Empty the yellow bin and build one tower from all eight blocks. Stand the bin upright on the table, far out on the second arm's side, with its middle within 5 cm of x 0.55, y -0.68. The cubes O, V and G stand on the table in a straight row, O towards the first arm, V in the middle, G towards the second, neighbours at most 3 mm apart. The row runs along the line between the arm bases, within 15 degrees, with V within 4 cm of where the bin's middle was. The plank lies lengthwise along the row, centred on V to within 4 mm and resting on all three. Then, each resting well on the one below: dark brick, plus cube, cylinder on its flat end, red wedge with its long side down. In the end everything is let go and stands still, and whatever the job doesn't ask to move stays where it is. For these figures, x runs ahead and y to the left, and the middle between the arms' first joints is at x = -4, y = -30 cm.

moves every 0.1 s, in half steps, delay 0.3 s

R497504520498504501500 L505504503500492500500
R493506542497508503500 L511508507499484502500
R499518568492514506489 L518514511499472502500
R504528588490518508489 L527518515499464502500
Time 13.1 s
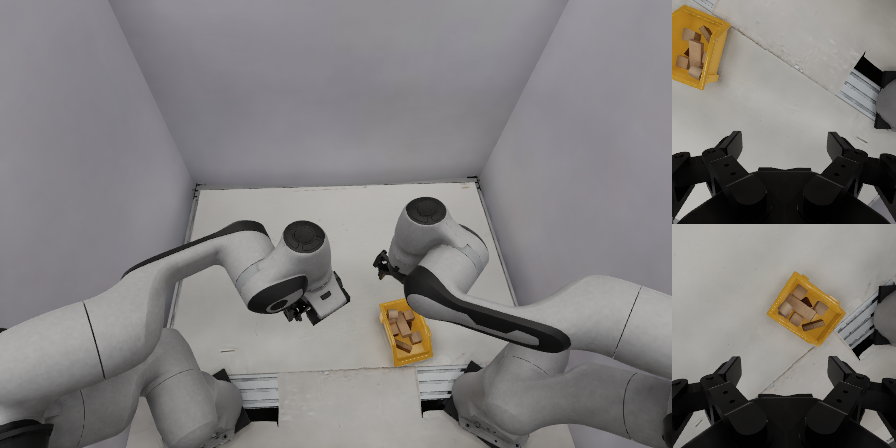C557 R539721347499600498575500433085e630636271 L488719334501600500417501444085e389635269

R508534589488518507493 L528520518499464502500
R522546582483520510493 L535522517497458503494
R533552573480524511493 L539526518497452503494
R530544553483520510493 L533520515498460501500
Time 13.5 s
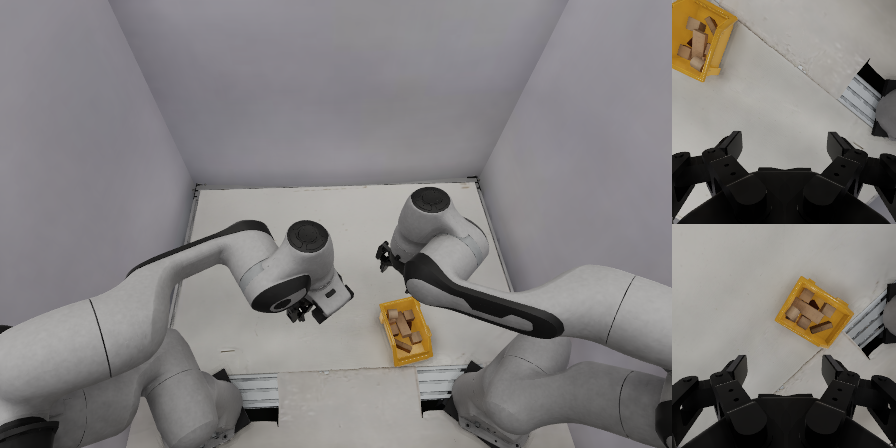C557 R539722355495600497570502428074e627634274 L490720335500600500424501435085e391634270

R540546544484520512495 L535522515498458501500
R547550535486520513495 L538524514498456501500
R539544525488518513500 L532520512498462501500
R550550523486520513493 L536524512498458501495
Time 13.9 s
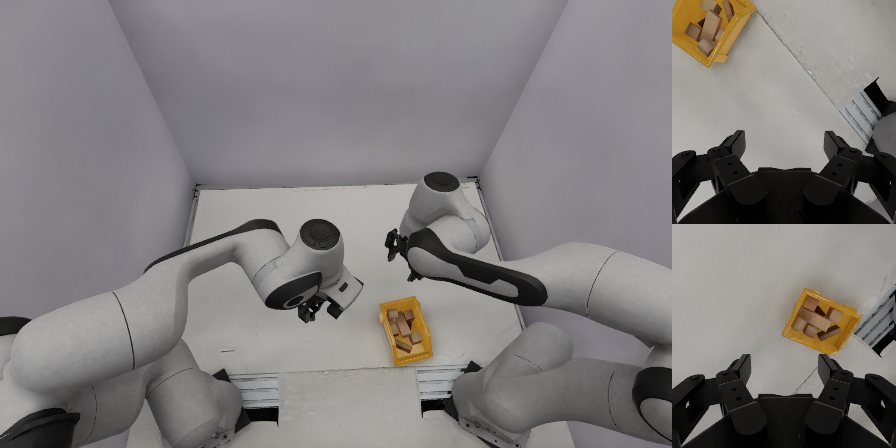C557 R545728365490599491561499421066e622631279 L493723337499600500438499422079e397631272

R556556523486520515493 L540526513498454501495
R547550518488516513500 L536522512499460502500
R552554522488518513494 L539526510499458502500
R556558523486522513494 L543528509498456501500
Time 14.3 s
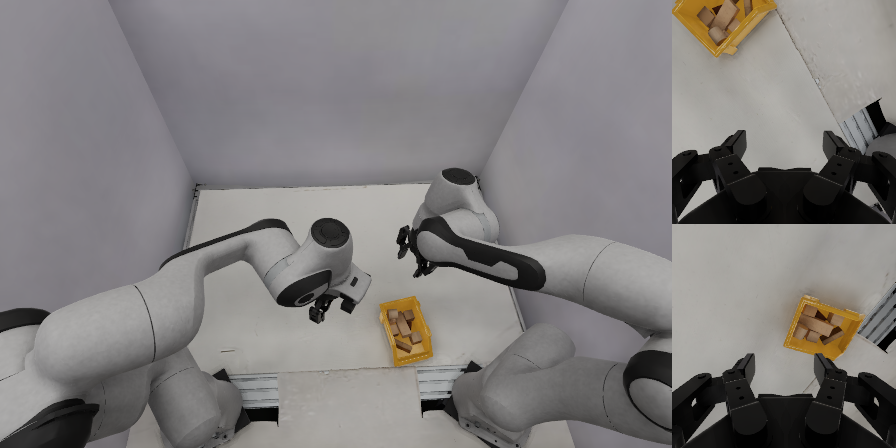C557 R552734369484598487552497415057e621631282 L497725338498600499453498412076e403629274

R545550518489518512500 L537524508498462501500
R552556522488520513495 L542526507498458501495
R556558525488520513495 L544530507498454501495
R546552520489518512500 L540526506498460501500
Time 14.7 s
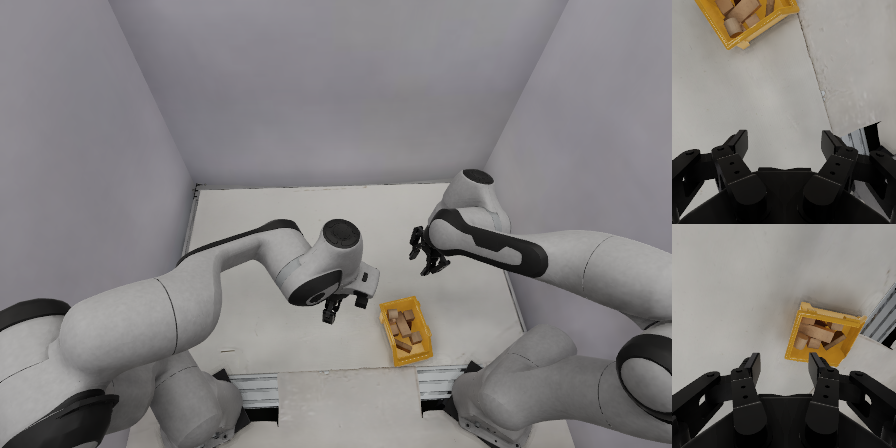C557 R560740373477596483543495410049e621630284 L501729339497600498471497404074e409628277

R554556524489520512493 L543528503498458501500
R557558527486522513493 L545530503498456501500
R548550523489518512500 L541526502498462501500
R547548525489516510500 L543530501498458501495
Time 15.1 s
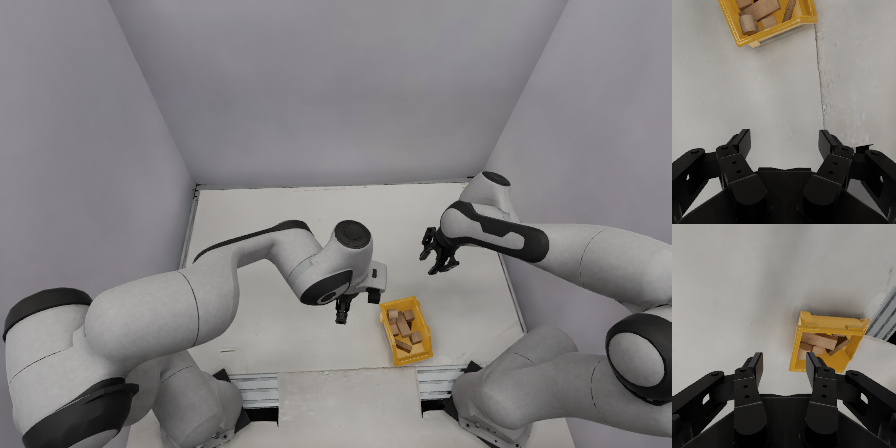C557 R568746376470593481534492406042e620630288 L506732340496600497490496401069e414627280

R541542525492514508500 L549532502498452501495
R527530522495508505500 L553536502498444501495
R516522517497504503500 L557540503496442501500
R507514512 L559542503495440503500
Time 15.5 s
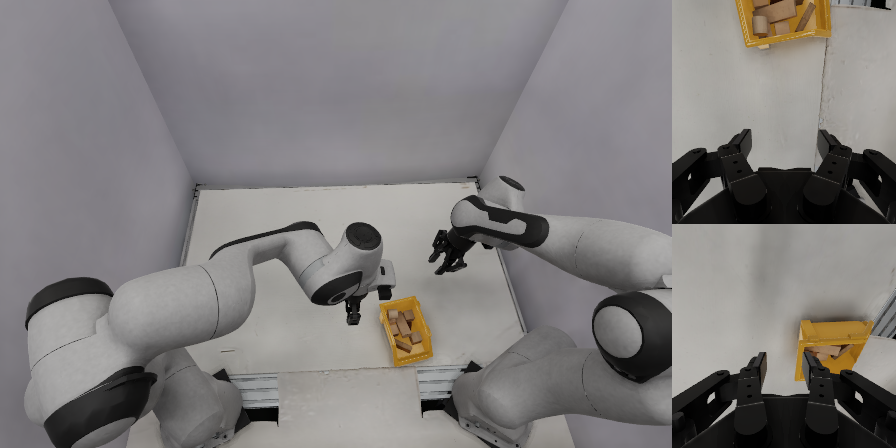C557 R576752378462590479525488404037e617629293 L511735340496600496508496400065e420627284

R500510508 L559542503495440503500
R500508506 L561542504495440503495
R498508506 L561542504497440503495
R501508504 L559542503498440501495
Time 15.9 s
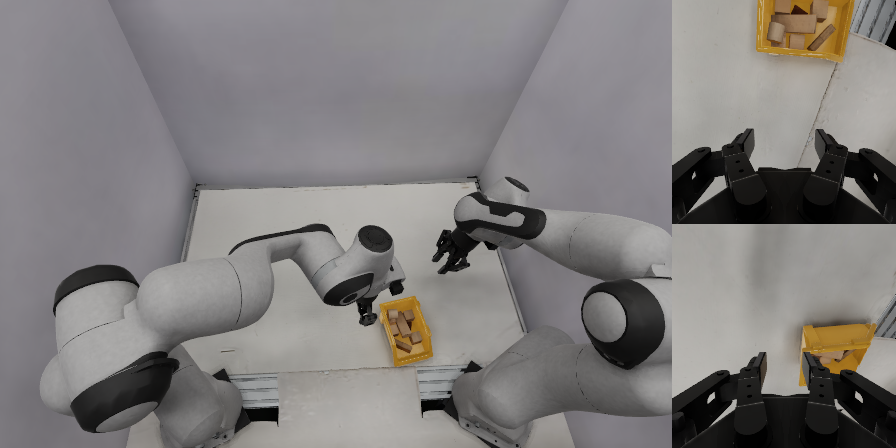C557 R579754380461590479522487403037e616629297 L517740340496600494535496406062e426627289

R501506504 L559542503497440503500
R501504502 L559542503497440503500
L559542505497440503500
L559542505499440504495
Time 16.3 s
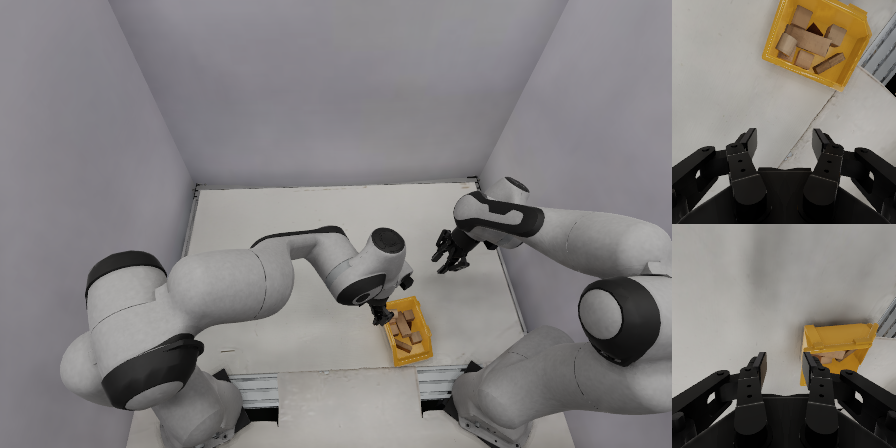C557 R578755381460589479522487403037e615629298 L525745340496600491560495420055e433628295

L559542503499442504495
L559542503499442504495
L560542501499442504500
L560544501499442504500
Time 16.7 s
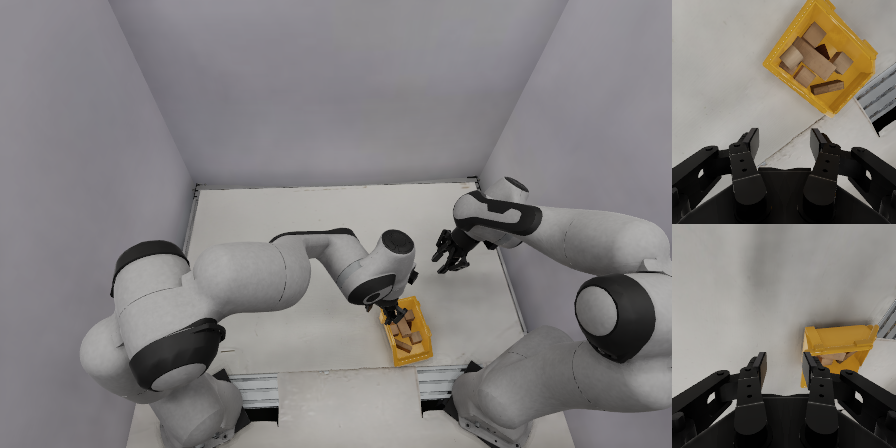C557 R579756381460589479523487403037e614629299 L532750340498599488580495441051e439631301

L560544501501442504500
L559544503501442504495
L559544505501442504495
L557544504501442504495
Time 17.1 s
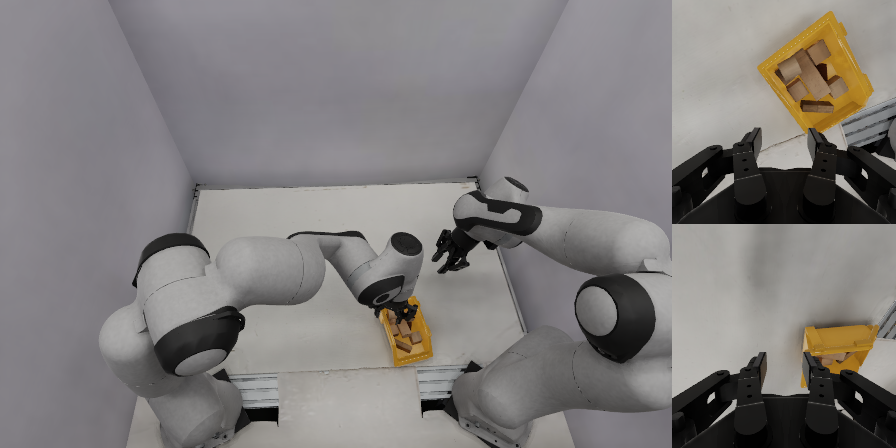C557 R579756381460589479523487403037e614629299 L539755340499599486594496466047e445633306

L554546506500442506500
L548546504500446506500
L544546505501448504500
L536550503501462502500
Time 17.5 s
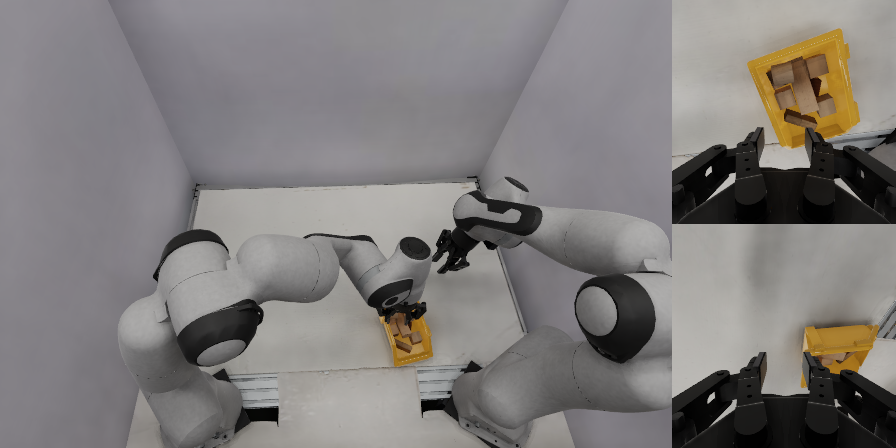C557 R579756381460589479523487403037e614629299 L546761339501599486600498494041e451637309

L529552501501476502500
L523548500502486501500
L520540501502492501500
L516534502502494501500
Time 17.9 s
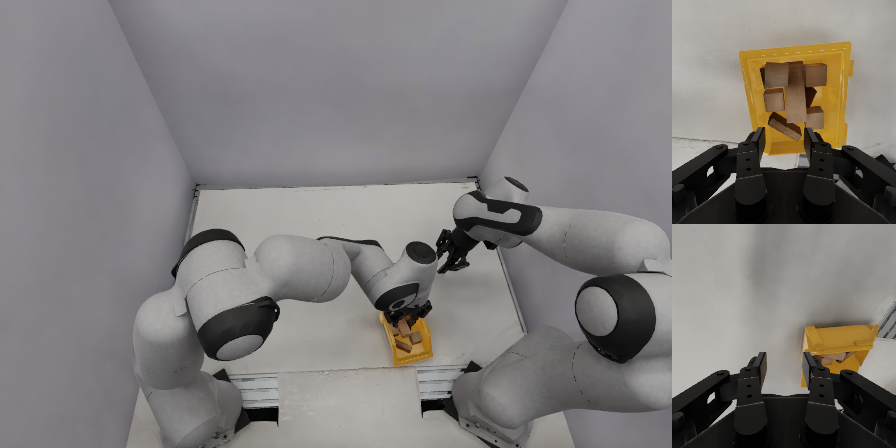C557 R579756381460589479523487403037e614629299 L551766339503599485599500516040e456640312

L512528503
L510526503
L510526503
L508528500
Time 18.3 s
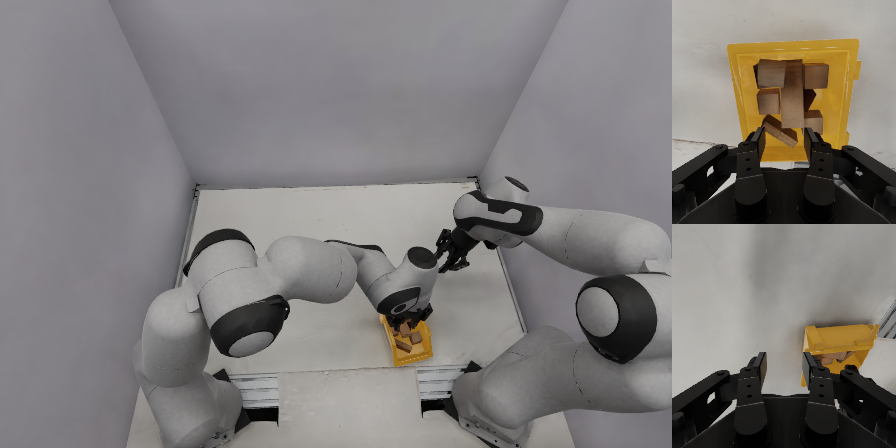C557 R579755381460589479523487403037e614629298 L553772339503599484598500519040e460643314

L508526500
L508522502
L508516502
L507510504
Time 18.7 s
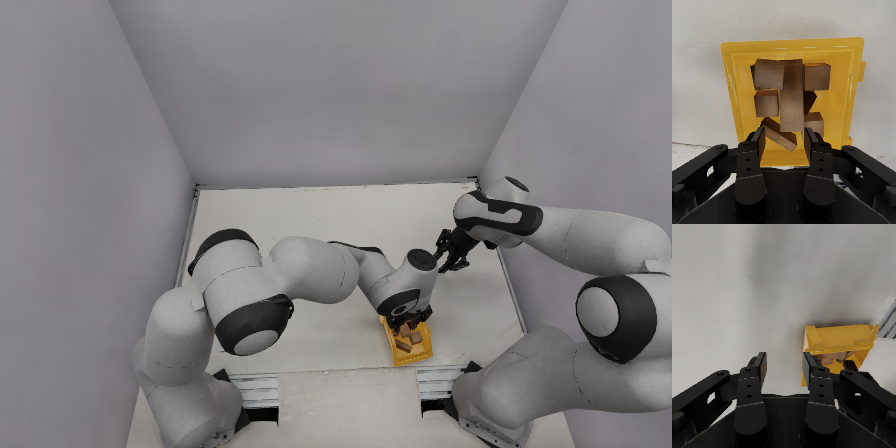C557 R579755381460589479523487403037e614629298 L553774339503599484598500519040e461644315

L507508504
L507506504
L505508503
L505508503
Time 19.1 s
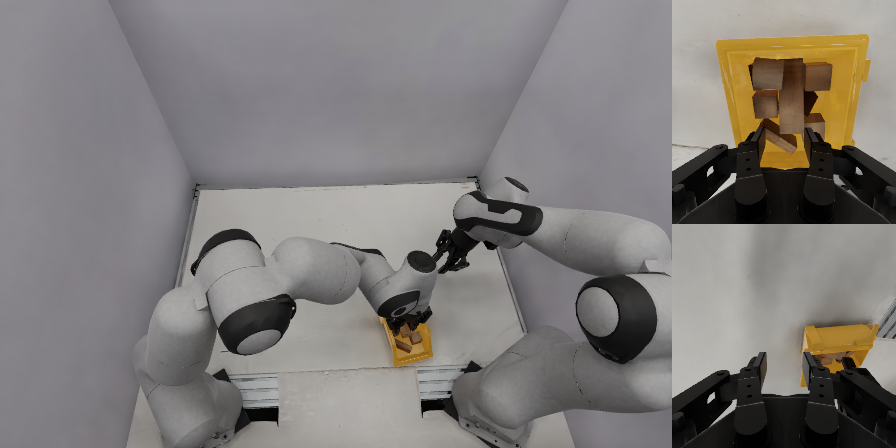C557 R579755381460589479523487403037e614629298 L553776338503599484598500519040e462645315

L504506501
L502504501
hold
hold
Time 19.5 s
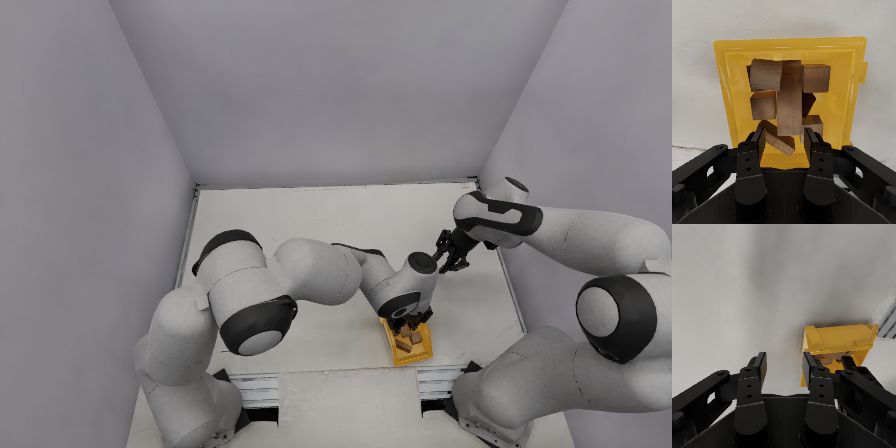C557 R579755381460589479523487403037e614629298 L554776339503599485598500520040e462645315

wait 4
L500506500
L501514498
L501514498
L502520499
L502522499
L504520499
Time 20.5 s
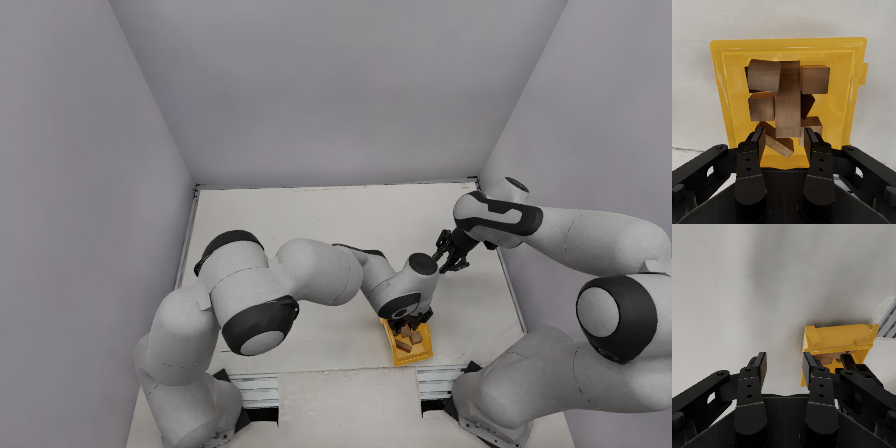C557 R578755381460589479522487403037e614629298 L554777339503599486598500521040e463646315

L504520499
L506520500
L506520500
L506514500
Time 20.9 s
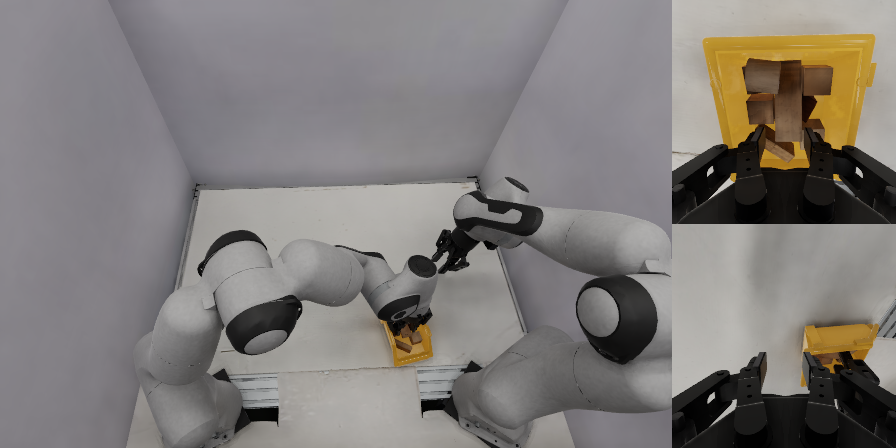C557 R578755381460589479522487403037e614629298 L554780339503599486598500521040e464647316

L504510501
L504504501
hold
hold
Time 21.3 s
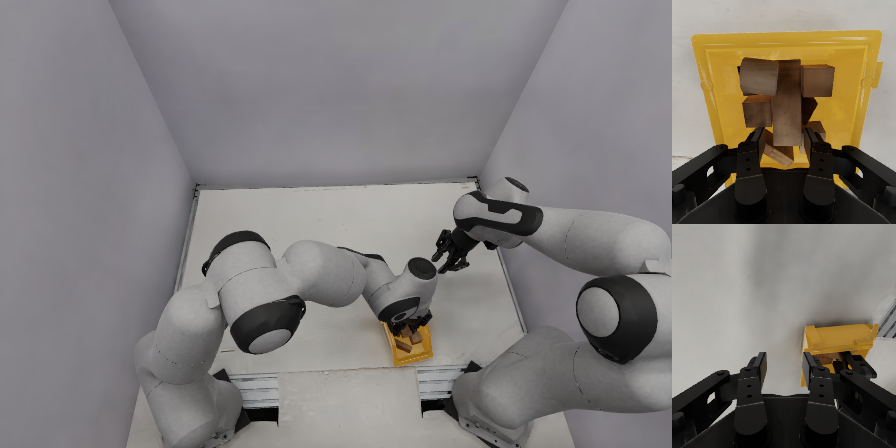C557 R578755381460589479522487403037e614629298 L555782338503599486598500520040e465648316

hold
L502502501502500501460
L500502500502500501460
L500502500500500500464
L500502500500500500472
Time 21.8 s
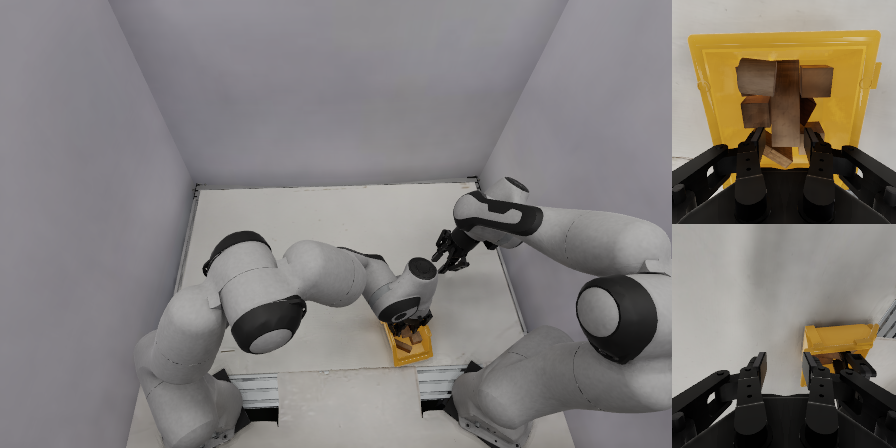C557 R578755381460589479522487403037e614629298 L555782339503599486598500520038e466648316

L500502500500500500472
L500502500500500500472
hold
hold
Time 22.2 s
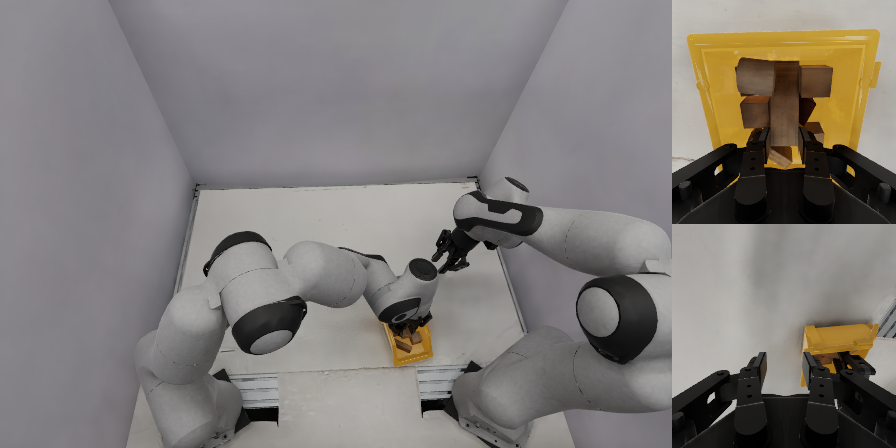C557 R578755381460589479522487403037e614629298 L555783339503599486598500520028e466648316

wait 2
L504492485
L506484469
L511476451
L511468441
L510456438
L507446440
L500422454
L490400468
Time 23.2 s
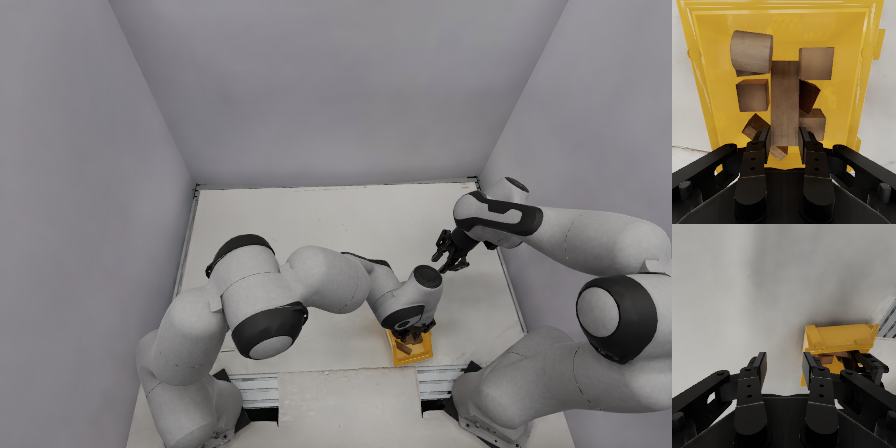C557 R578755381460589479522487403037e614629298 L558782333502599487598500520028e467648314

L482408481
L471400492
L462396494
L460414494
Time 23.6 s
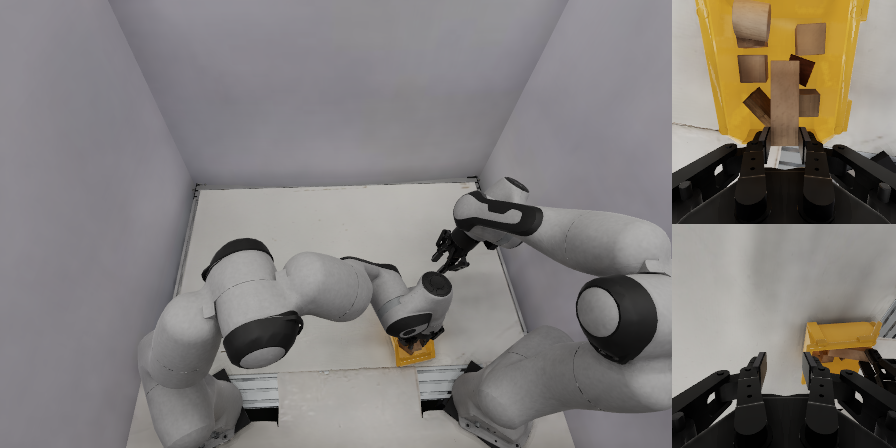C557 R579755381460589479523487403037e614629298 L561775327504599488598499520028e465645310

R488506489 L438432507498516499490
R477510477 L415450517501532498490
R459518458 L392472527503542497490
R442524446 L378482532505546497490
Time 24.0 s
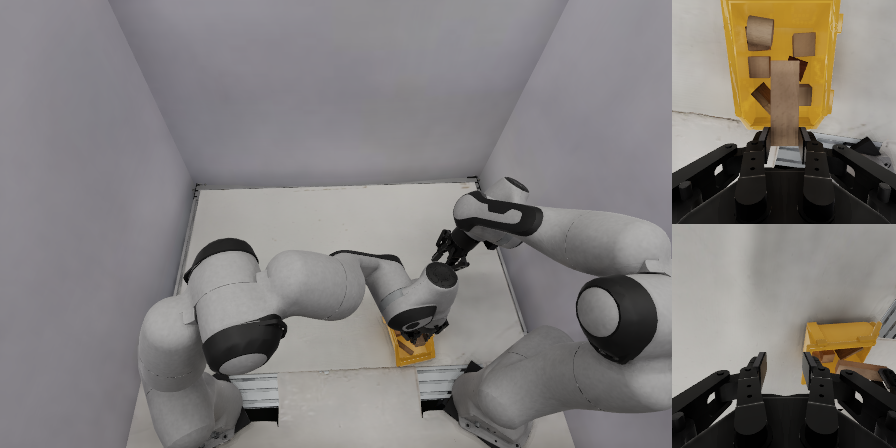C557 R579755381460589479523487403037e615629298 L560763328504599489598498520028e459641307

R443522448 L390486527503540497490
R440522445 L392488526506542493490
R436522444 L394488526506544491490
R442520452 L406488521506540493490
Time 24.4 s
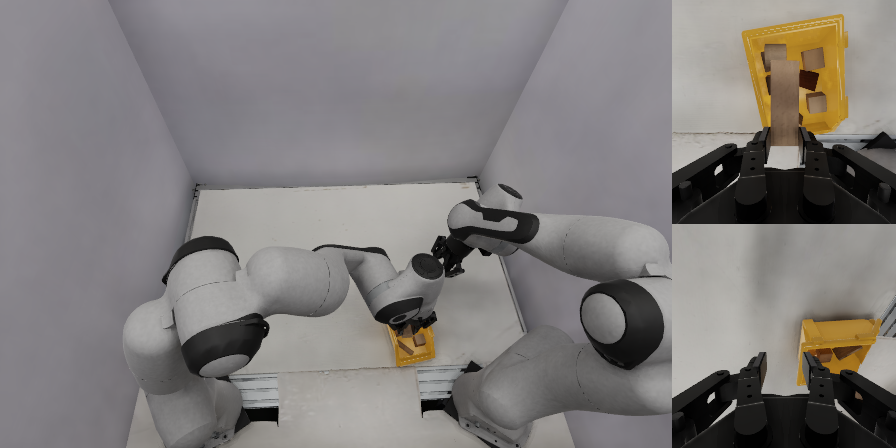C557 R574758376461590478523487404037e615629297 L550760333503599490600498503028e453637306

R449524460 L398488525506540493490
R457528468 L395488528506544491490
R464526478 L405488525506540491490
R471528484 L400490526506540491490
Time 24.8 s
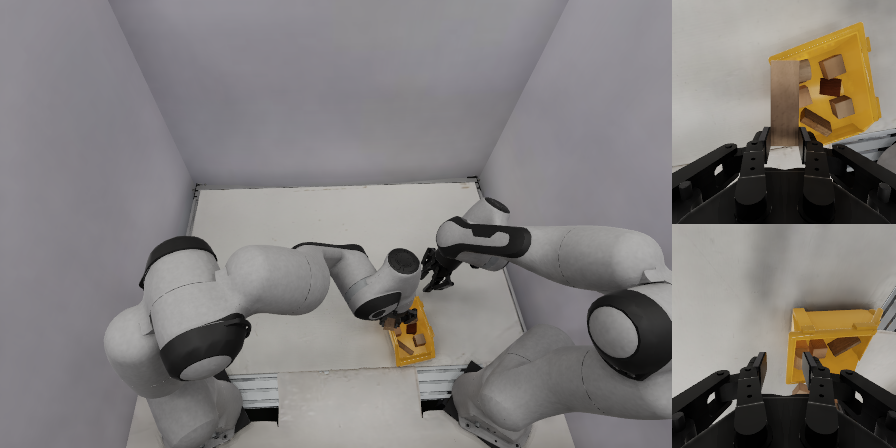C557 R566762368462590478524487404037e616629295 L539761338503600493599496484028e446633304

R476532490 L398490525506542491490
R483532495 L408490519504538493490
R488526499 L403490522506540493490
R495520503 L400492526506542491490
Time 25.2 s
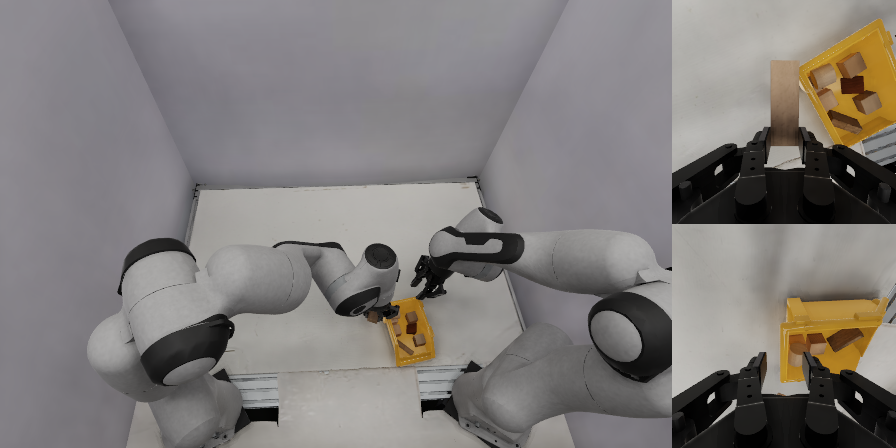C557 R562765364460589479523487403037e616629296 L528761344505600496594494465028e440631302

R497514505 L410492522506538491490
R496510507 L403492524506540491490
R496508507 L400492526506544491490
R496508507 L410490520506540491490
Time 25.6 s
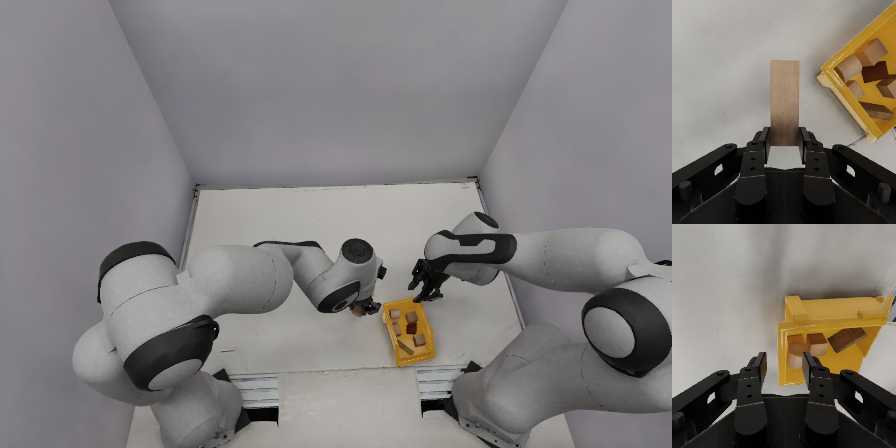C557 R560768362461589479522487403037e614629297 L516762349506600498585494448028e435629299

R496508507 L408492521506540491490
R498506508 L403492522508542492490
R498502508 L412492518506538491490
R497500505 L408494519506540491490
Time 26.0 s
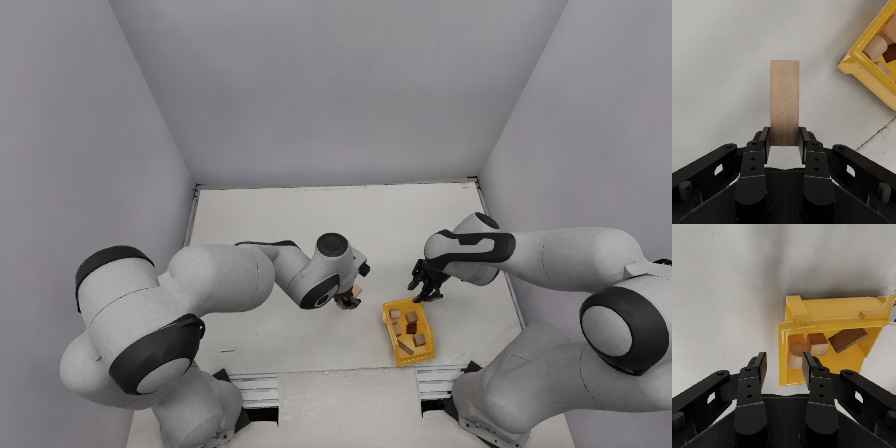C557 R560768363460589479522487403037e613629298 L505763355509600500574493433028e430628297

R497498503 L406494521506542491490
L417494518506538491490
L412494518508540492490
L410494520509544490490
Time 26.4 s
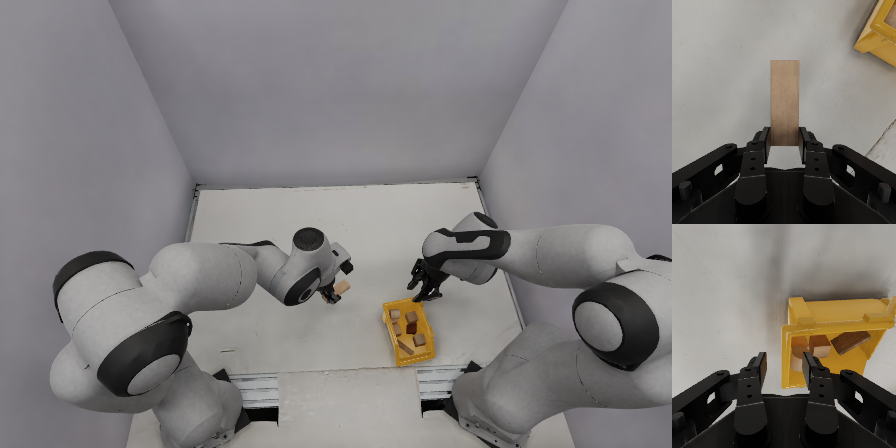C557 R560769364460589479523487403037e612628300 L494763360511599501560494420028e425627296

R501498496 L419494516507540489490
R501498496 L415494517507540489490
R501498496 L414496519507542489490
R501498496 L424494515506538491490
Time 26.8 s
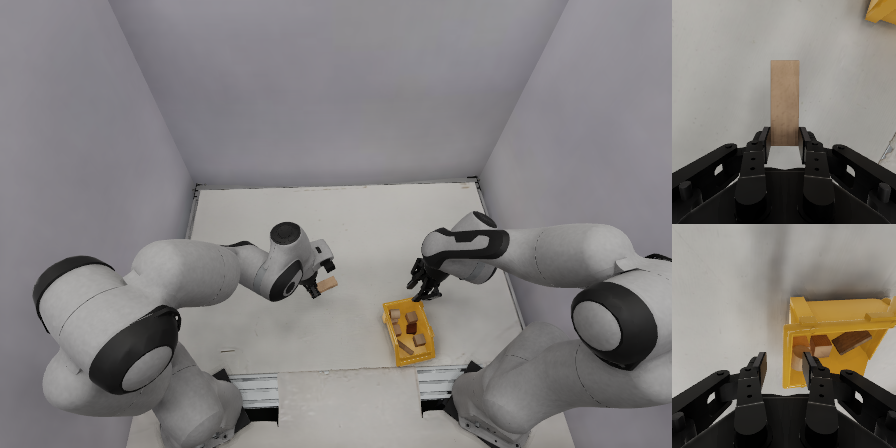C557 R560769364460589479523487403037e611628300 L482764366514599502544496410028e421627295

R501498496 L430496513506536491490
R501498496 L440494507506532491490
R501498496 L450494503506530491490
R501498496 L457494499504526491490
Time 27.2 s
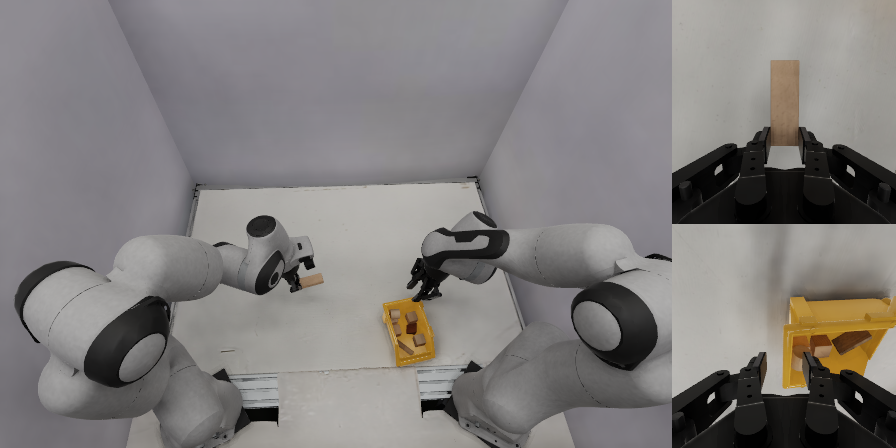C557 R560769364460589479523487403037e611628300 L471764372516599502527498404028e417627296

R501498496e493498494 L464494497504522491490
R501498496e493498494 L475494491502516492490
L480494489502514492490
L485494488502512492490
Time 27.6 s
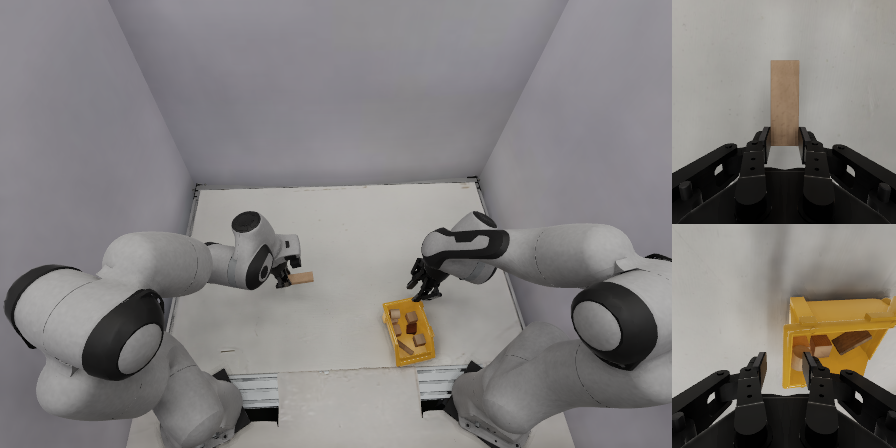C557 R560769364460589479523487403037e611628300 L463765375518598503514500401028e414627296

L482494489502512492490
L482494489502512492490
L480494491502514492490
L487492488500512492490
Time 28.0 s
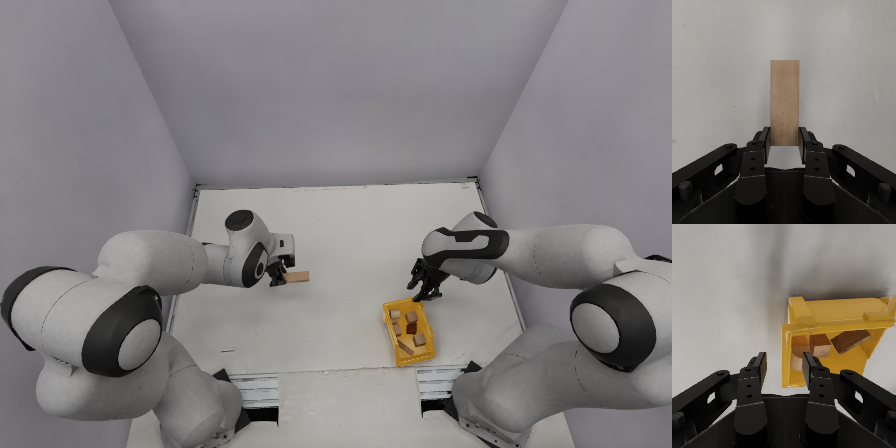C557 R560769363460589479522487403037e611628299 L460765376519598503509501400028e413627296

L491492485500508494490
L498492483500506494490
L503492482500506494490
L503492482500506494490
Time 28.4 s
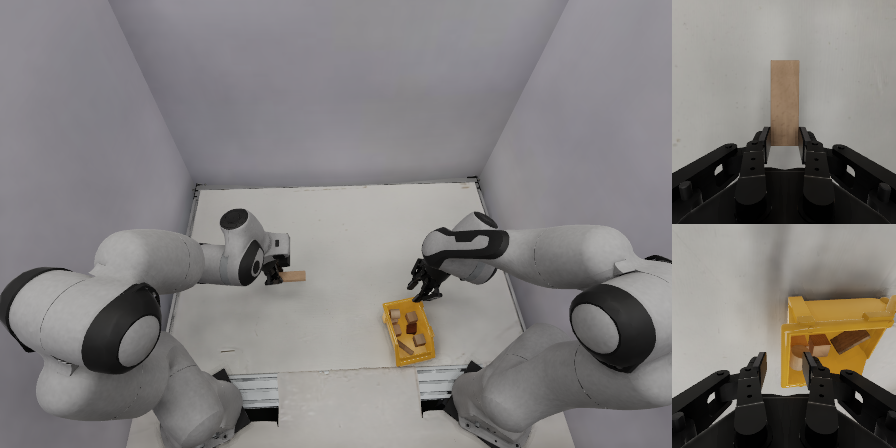C557 R560769363460589479523487403037e611628299 L458765377519598503505502400028e413627297

L503492482500504494490
L501492482500504494490
L500494484
L499494489
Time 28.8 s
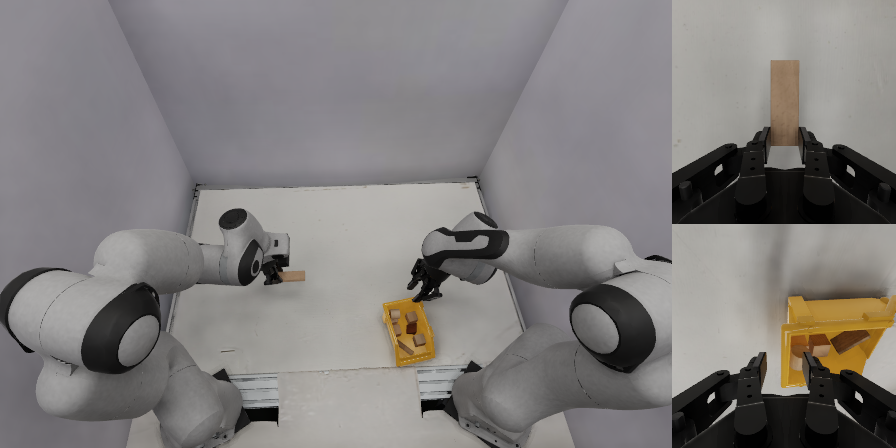C557 R560769363460589479523487403037e611628299 L457765377520598503504502400028e412627296

L497496495
hold
hold
hold
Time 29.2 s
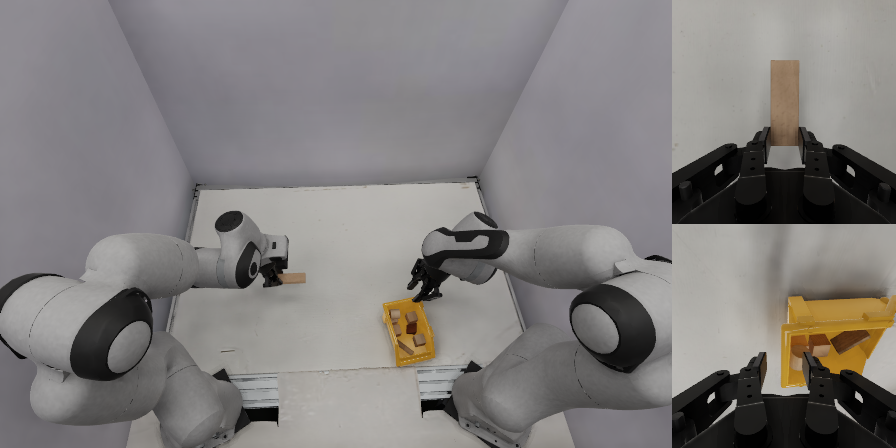C557 R560769363460589479523487403037e611628299 L458764375523597503503502400028e410627294

hold
hold
L501502502
L501502504
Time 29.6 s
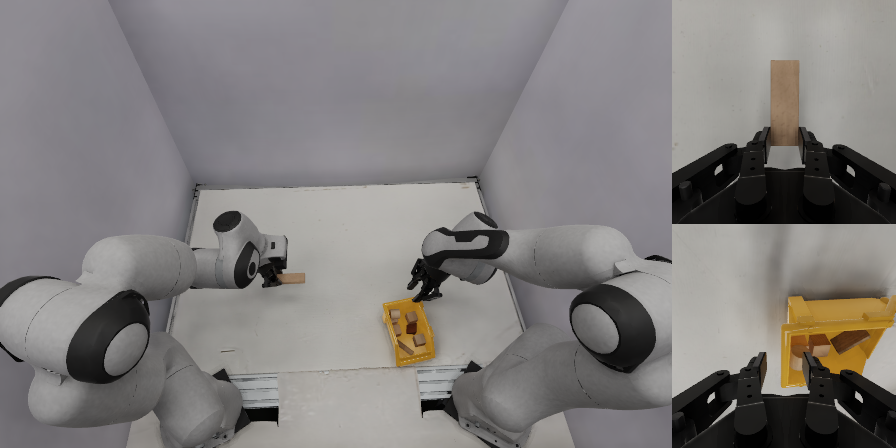C557 R560769363460589479523487403037e611628299 L457764375523597503503502400028e410627294

L499502504
L499502504
L499502504
L501502504
L501502504
L501502504
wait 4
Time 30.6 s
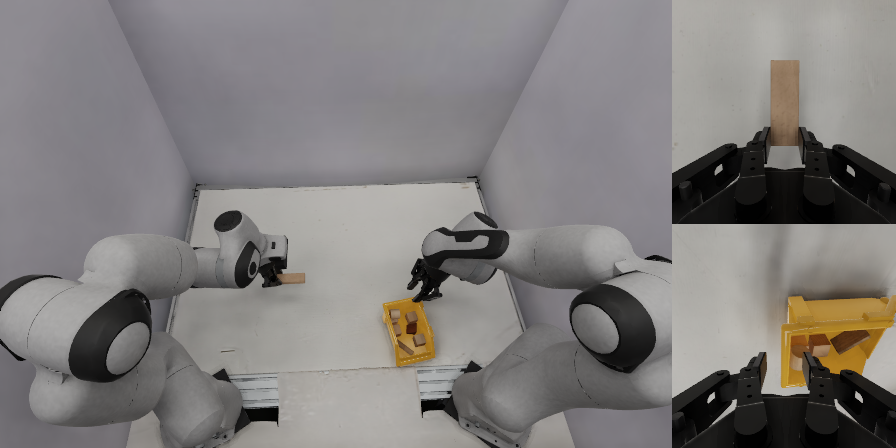C557 R560769363460589479523487403037e611628299 L457764375523597502503502400028e410627294

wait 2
R497512497
R493526494
R492536492
R492542492
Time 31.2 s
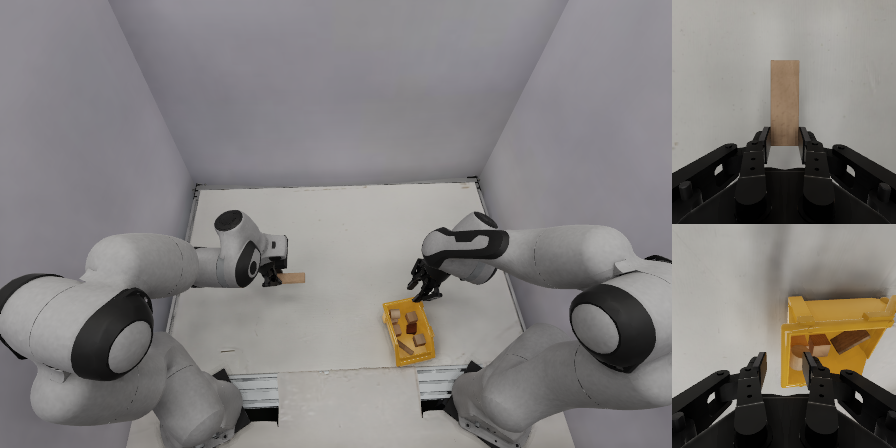C557 R560769363460589479522487403037e610628299 L457764376522597502503502400028e411627294

R497544495502500494500
R500540500502500492500
R501536502504500493500
R501534504504500493500
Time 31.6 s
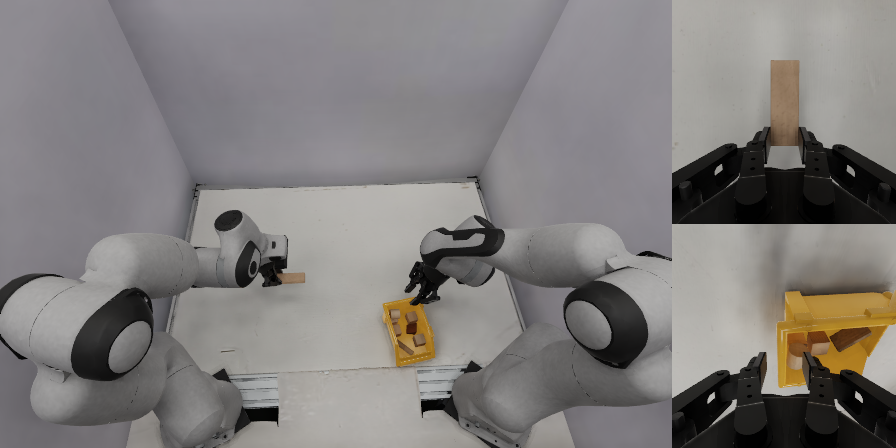C557 R558771361457588478522486403037e608628301 L457764376522597502503502400028e411627294

R500532506505500495500
R500532506503500495500
R504528507504500493500
R506522510504500493500
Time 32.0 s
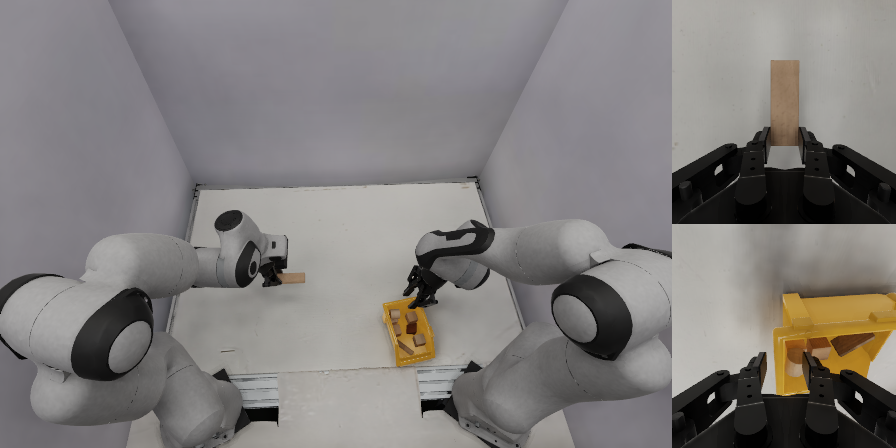C557 R557775360458588477522486403037e605628304 L457764376522597502503502400028e411627294

R505516512506500493500
R505512514505500495500
R503510513505500495500
R503510513503498495500
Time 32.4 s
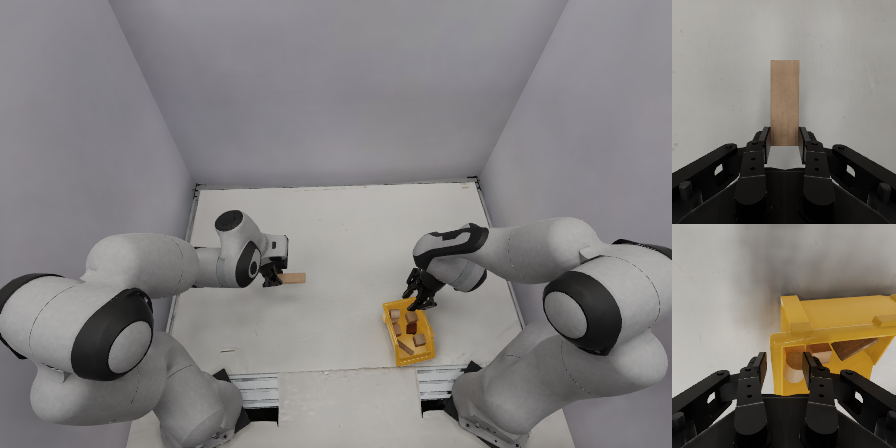C557 R557777359458588477521485403037e603629306 L458764375522597502502502400028e411627294

R504510509503498495500
R502508507
R503506505
R501502504
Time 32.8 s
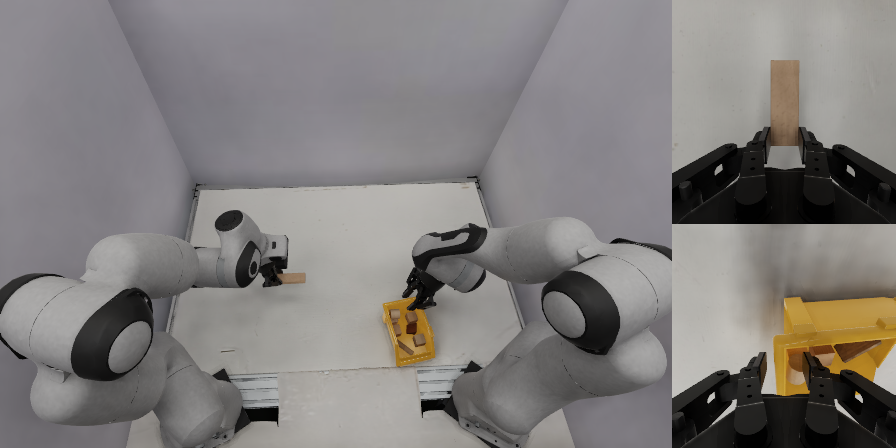C557 R557777360459588479521487403037e602629307 L458764375522597502502502400028e411627294

hold
hold
hold
hold
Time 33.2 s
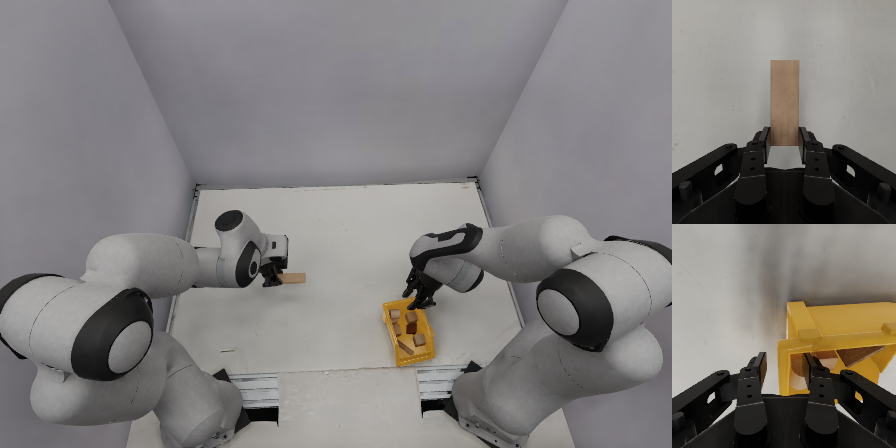C557 R558779361460589479522487403037e601629308 L458764375522597502503502400028e411627294

hold
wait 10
R501498498499500502463
R501498498499500502463
R501498498499500502467
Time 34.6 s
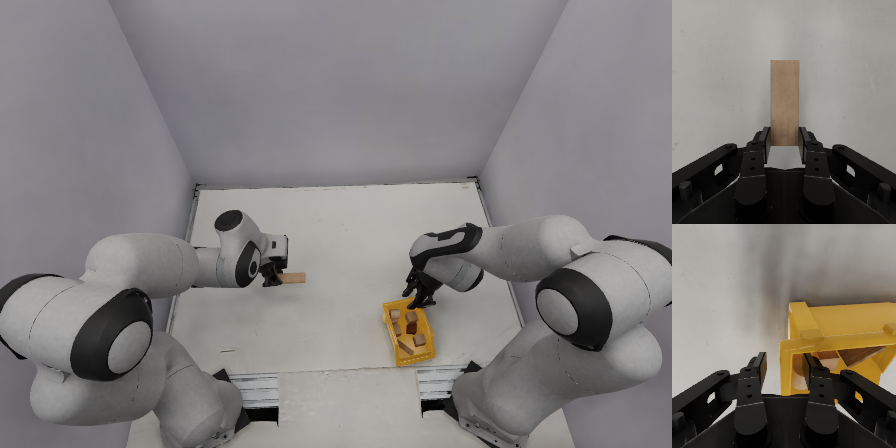C557 R558779361460589479521487403037e601629308 L458764376523597502503502400028e410627294

R501498498499500502476
R501498498499502502485
R501500498500502500489
R501500498500502500489
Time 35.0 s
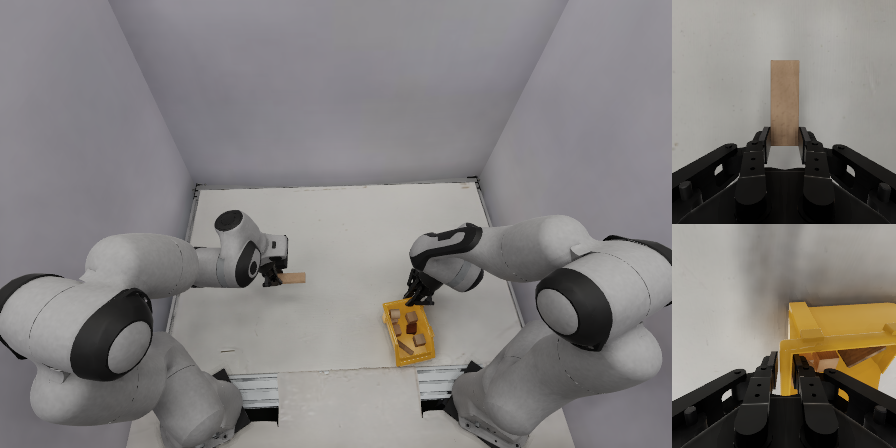C557 R558778361460589479522487403013e601629308 L458764376523597502503502400028e410627294

R501500498500500500489
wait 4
R508478500
R515458504
R519448532502502492490
R518442558504506486490
R511444575506508483490
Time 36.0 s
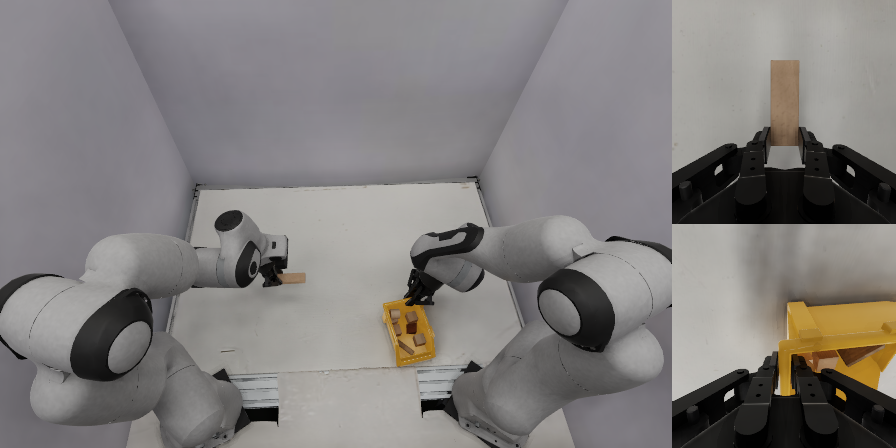C557 R558778361460589479522487403011e602629307 L458764375523597502503502400028e410627294

R505454590506508479490
R501464599506508477490
R501474606505508474490
R501486583502506478490
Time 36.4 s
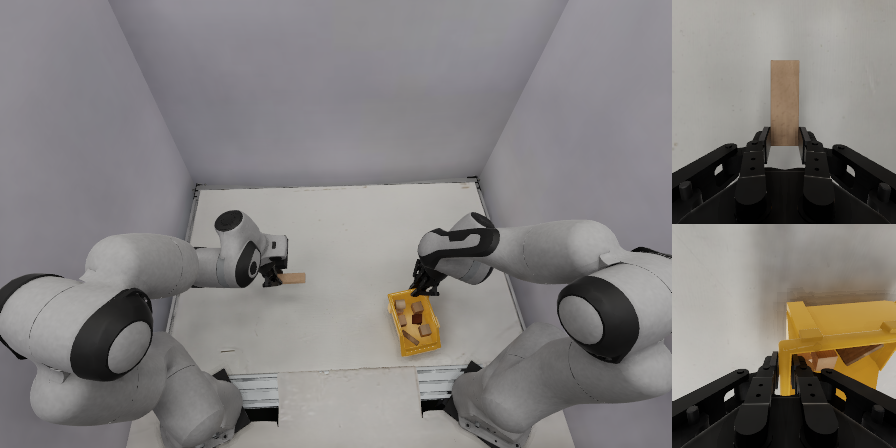C557 R562771368464592483519489402011e607628303 L458764375523597502503502400028e410627294

R504494586501506473490
R505496592501506471490
R506492605504506470490
R502494587502506476490
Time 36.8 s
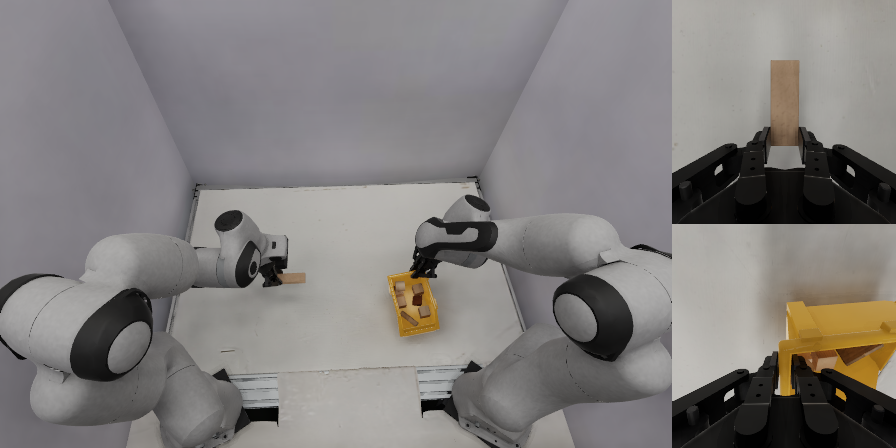C557 R562766380470595488515492401011e605628304 L458764375523597502503502400028e410627294

R501494591503506474490
R502494596503506472490
R503490606504506470490
R500492589502506476490
